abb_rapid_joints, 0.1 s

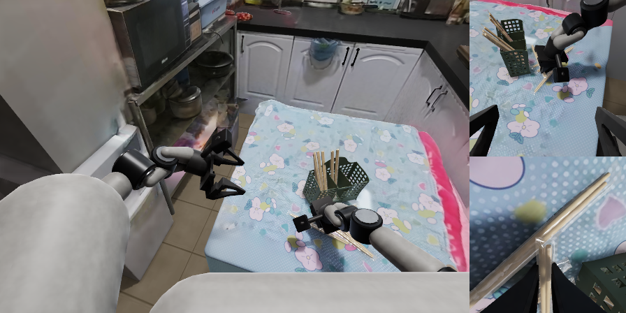R joints 9 44 -22 -106 -65 7 -51, 459 -224 26, 35 3 -94, 89 31 34, 11. L joints 2 52 -13 -129 18 16 -64, 433 43 283, 1 -89 -45, -100 0 -1, 89. Torso joints 623. Base. Camera 64 58 730, 70 0 -71, 0 -100 0
T_ROB_R: MoveAbsJ [9.0,43.6,-21.9,-106.0,-65.1,7.1,-51.1], vmax, fine, tool0;
T_ROB_R: g_MoveTo 10.6;
T_ROB_L: MoveAbsJ [2.2,51.9,-12.6,-128.6,17.7,15.5,-64.1], vmax, fine, tool0;
T_ROB_L: g_MoveTo 89.1;
Set_torso [623.2];
Set_base [0.0,0.0,0.0];

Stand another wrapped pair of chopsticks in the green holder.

T_ROB_R: MoveAbsJ [9.2,44.2,-21.9,-107.1,-64.9,7.3,-51.2], vmax, fine, tool0;
T_ROB_R: g_MoveTo 4.6;
